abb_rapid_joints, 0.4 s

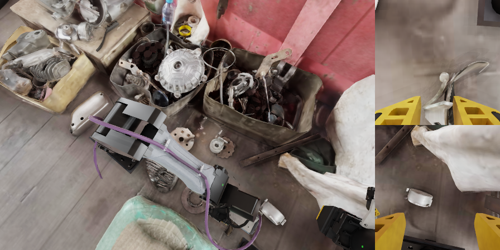R joints -5 52 64 -77 -8 -15, 187 -304 268, 43 9 -90, 21 -98 0, 56. L joints -79 117 71 -21 6 7, 72 -131 48, -3 -40 -91, -100 -5 5, 25. Camera -9 -28 772, 30 24 -92, 62 -78 0
T_ROB_R: MoveAbsJ [-5.2,52.3,64.2,-76.7,-7.5,-15.5], vmax, fine, tool0;
T_ROB_R: g_MoveTo 56.4;
T_ROB_L: MoveAbsJ [-78.8,116.8,71.3,-21.2,6.3,6.5], vmax, fine, tool0;
T_ROB_L: g_MoveTo 25.2;

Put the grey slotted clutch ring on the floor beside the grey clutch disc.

T_ROB_R: g_MoveTo 57.3;
T_ROB_L: MoveAbsJ [-78.5,116.3,72.3,-22.0,6.0,6.9], vmax, fine, tool0;
T_ROB_L: g_MoveTo 0.0;
